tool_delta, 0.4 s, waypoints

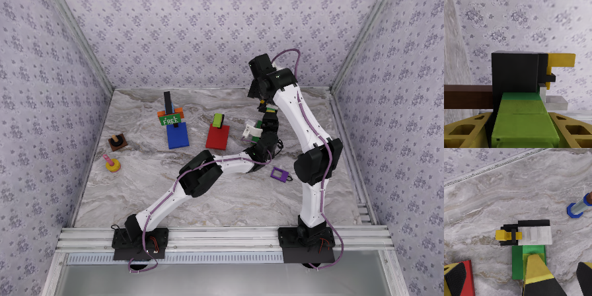R 173 695 630, 20 80 57, 93 2 -36, 87. L 191 803 627, 14 -4 99, -3 -100 -4, 40. Camera 957, -1 86 50, 100 1 0

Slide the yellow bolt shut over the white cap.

R494485511508499499501 L500500500500500500499
